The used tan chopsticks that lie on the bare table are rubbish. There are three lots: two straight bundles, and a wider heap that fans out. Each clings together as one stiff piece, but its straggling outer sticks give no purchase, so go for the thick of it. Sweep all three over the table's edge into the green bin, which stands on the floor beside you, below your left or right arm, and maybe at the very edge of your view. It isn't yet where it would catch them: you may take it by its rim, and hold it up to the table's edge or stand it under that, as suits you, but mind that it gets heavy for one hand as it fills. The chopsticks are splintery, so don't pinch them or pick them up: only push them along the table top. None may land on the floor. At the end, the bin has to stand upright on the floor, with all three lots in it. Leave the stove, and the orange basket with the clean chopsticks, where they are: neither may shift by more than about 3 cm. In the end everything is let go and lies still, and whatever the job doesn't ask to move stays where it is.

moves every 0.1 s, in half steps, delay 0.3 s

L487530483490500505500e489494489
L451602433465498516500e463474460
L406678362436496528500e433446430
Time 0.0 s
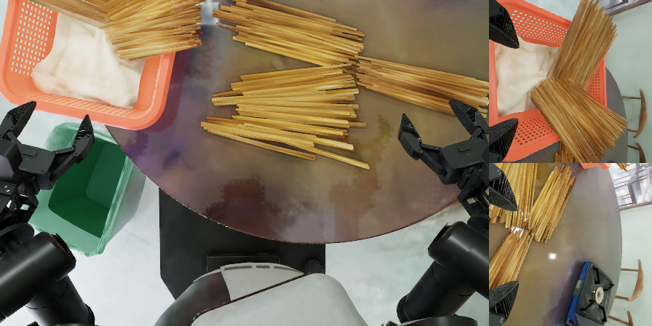C593 R593708275477560577597504526093e579695157 L423704275518559579597503475093e433694156

L374706298417496540500e414422418
L360680267413500544500e411410428
L375626284425504539500e422416447
L414568352450504528500e450440469
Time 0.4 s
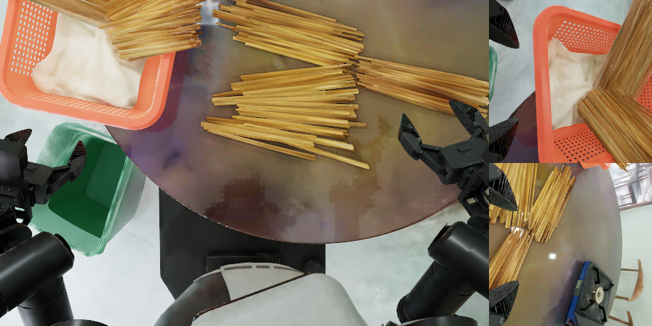C593 R593708275477560577597504526093e579695157 L409727257506581558597510476093e425688149

L465526434477504512500e477474490
L495506484494502502500
hold
hold
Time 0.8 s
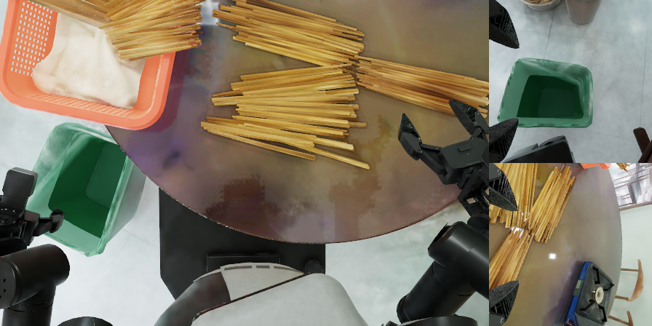C593 R593708275477560577597504526093e579695157 L387749222484597518593521468093e412674139

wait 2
L498510498e504502500
L494538494496500500500e510510501
L493576486492500501500e519520507
L497610482492502501500e527528510
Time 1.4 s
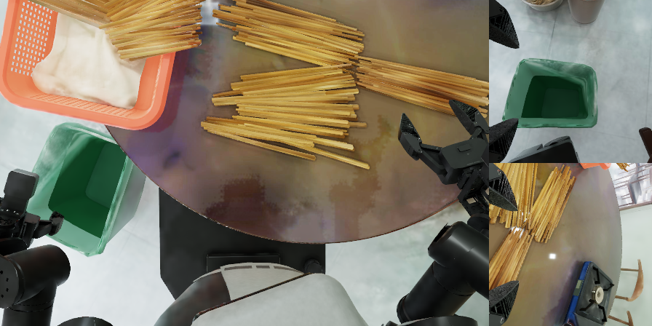C593 R593708275477560577597504526093e579695157 L387749221484597517592521468093e412674139

L508636477492502499500e533534514
L522652474494502496500e537538519
L540660475496502494500e542540523
L556658472498500494500e544540527
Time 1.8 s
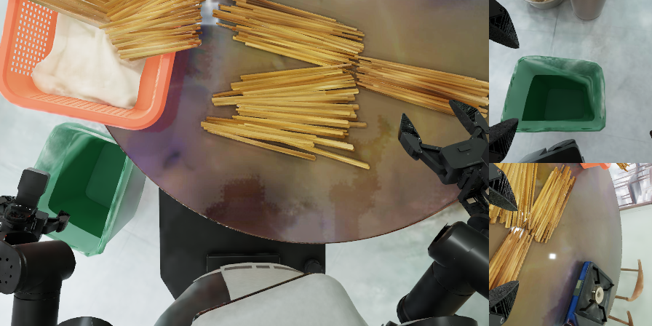C593 R593708275477560577597504526093e579695157 L385766219482597514591522465093e416678140

L566646473e542538529
L570628475500500494500e538532529
L567604481502500494500e532526526
L553576484e525520520
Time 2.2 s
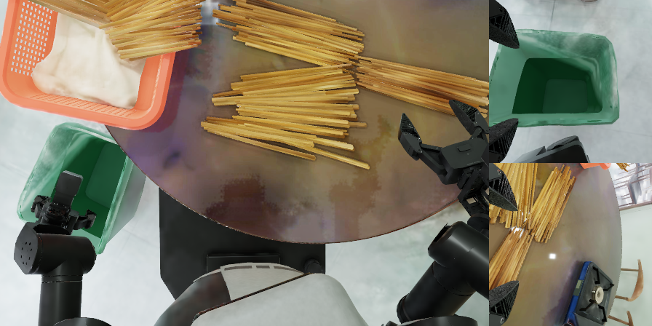C593 R593708275477560577597504526093e579695157 L393797215484598513591520464093e424685144

L533544490500498498500e517512513
L516518497e506504506
L504504500
hold
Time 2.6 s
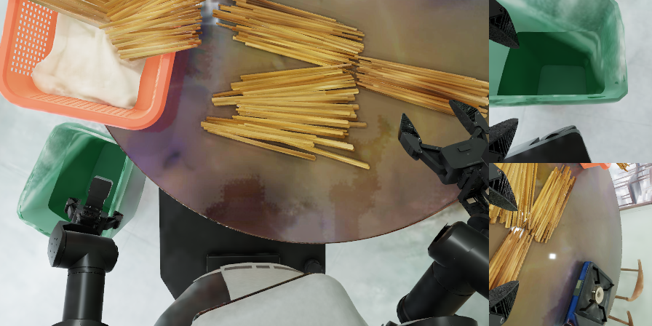C593 R593708275477560577597504526093e579695157 L404815212487598514592518464093e430690149

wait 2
L504524496502498502486
L507548491502496504486
L513562481498494502475
L511560485498494502481
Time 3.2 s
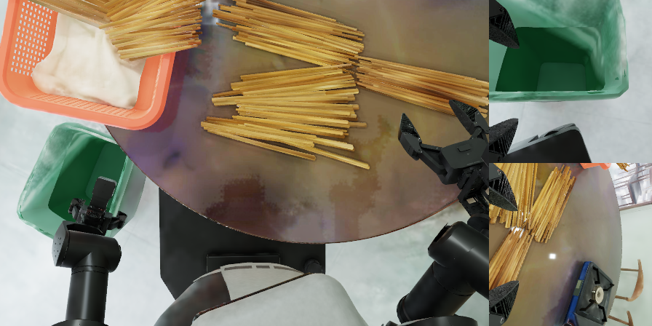C593 R593708275477560577597504526093e579695157 L406817212486598515592518465092e431691150

L507558491500496502477e499516546
L506558494500496500485e494514553
L498534494498500502491
L496528498498500502487
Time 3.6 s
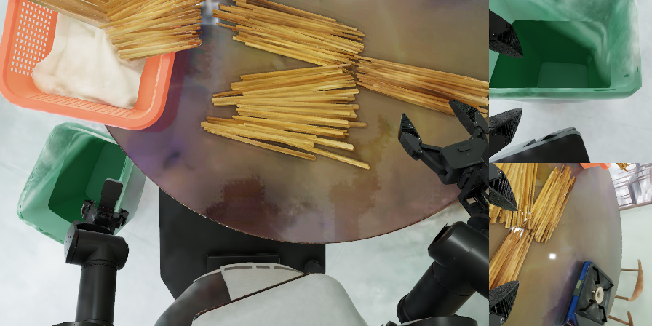C593 R593708275477560577597504526093e579695157 L407829209484597515593521468067e434694156

L498532502500500500490
L498534500498500500492
L500520498
L500516500500500500490e492502527
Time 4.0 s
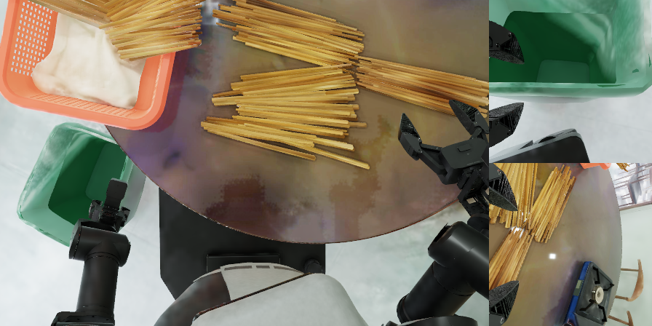C593 R593708275477560577597504526093e579695157 L407836209483597515593521469052e434696164

L500516500500500500491e492502531
L494516498498502500493
L498514502
L498512500
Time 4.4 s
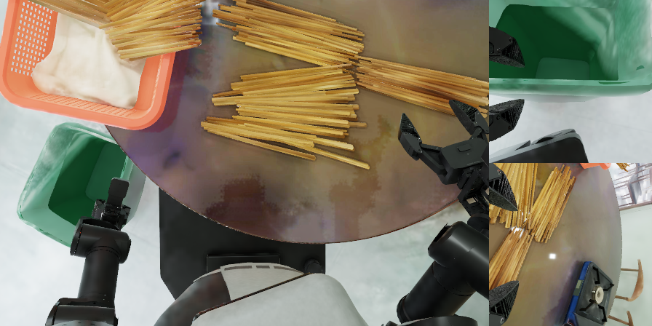C593 R593708275477560577597504526093e579695157 L407841209483597515593521469043e434698171

L500512498
L500512500
L500510500
L502504500500500500461
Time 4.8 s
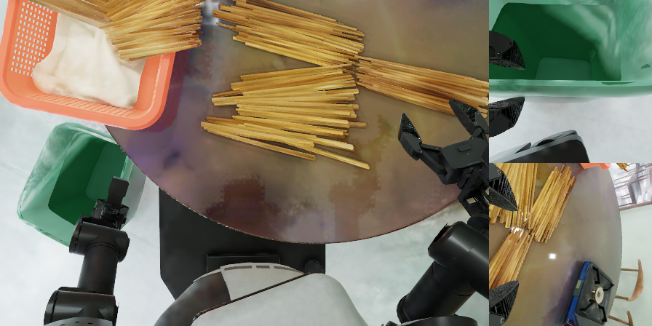C593 R593708275477560577597504526093e579695157 L406843209483597514593521469039e434698177

L502502500500500500461
L502500498500500500470
L498500500500500500489
L496500502500500502489
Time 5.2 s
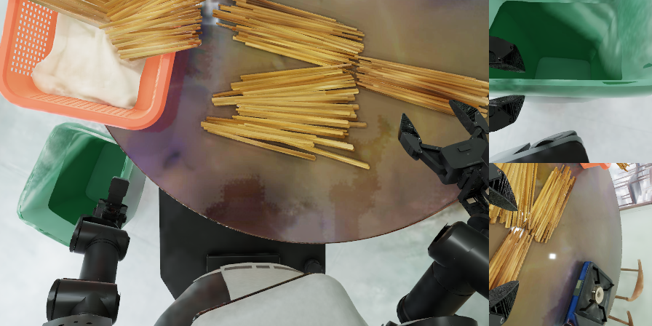C593 R593708275477560577597504526093e579695157 L407845209483597514593521469021e435699181

L496500502500500502489
L496498502
L496498502
L496498502
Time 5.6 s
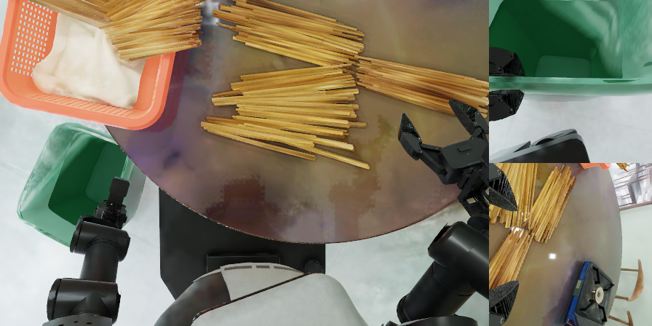C593 R593708275477560577597504526093e579695157 L407845209483598514593520469012e435699182

L496500502
L496500502
L496498502
L496498502
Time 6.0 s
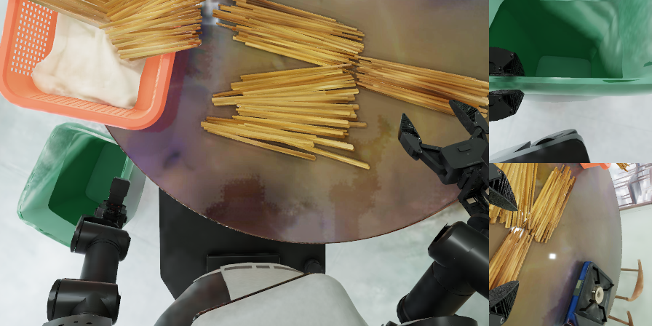C593 R593708275477560577597504526093e579695157 L407845209483598514593520469012e435699181

L496498502
L496500502
L496500502
L496498502
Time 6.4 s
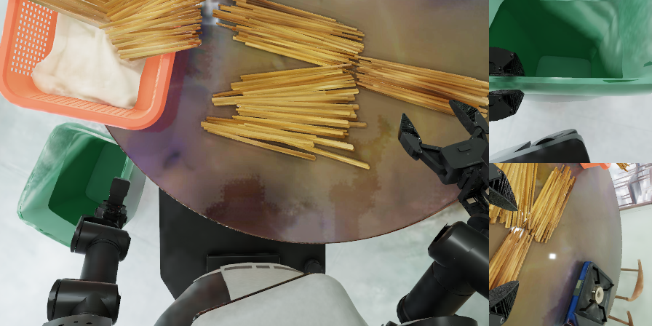C593 R593708275477560577597504526093e579695157 L407845209483598514593520469012e435699181

L496498502
L496498502
L496500502
L494500502
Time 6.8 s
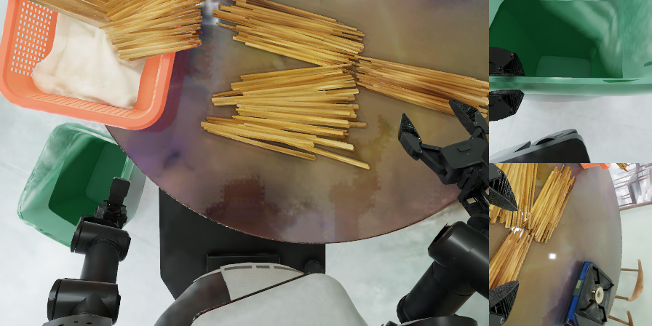C593 R593708275477560577597504526093e579695157 L407845209483598514593520469012e435699181

L494498502
L494498504
L494498504
L494498502
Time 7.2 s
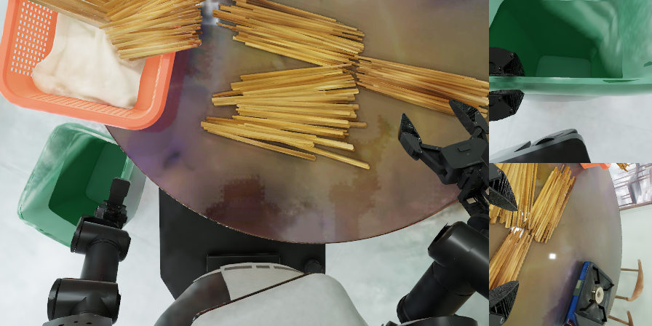C593 R593708275477560577597504526093e579695157 L407845208483598514593520469012e435699182

L494498502
L494498504
L494498504
L494500502
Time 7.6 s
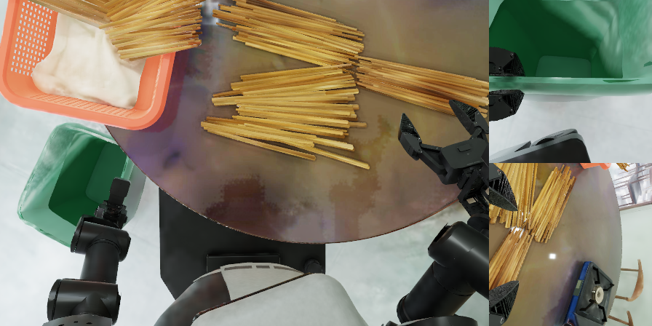C593 R593708275477560577597504526093e579695157 L407845208483598514593520469012e435699181

L484484507500502498490
L473470510
L459454519502500498490
L450446526502500496490
L455444545502510496490
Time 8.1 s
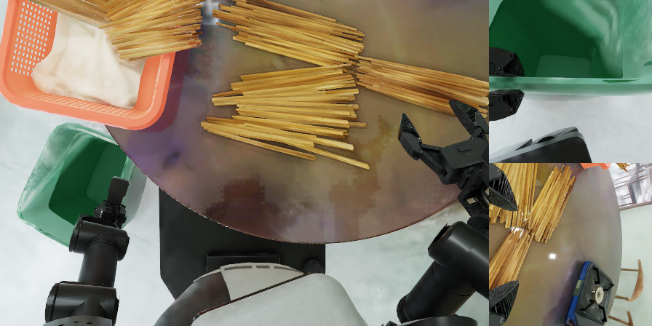C593 R593708275477560577597504526093e579695157 L407844208485598513593518468012e433698178

L468446560502516498490
L497462572502524500490
L517478577504530502490
L531488576504532500490
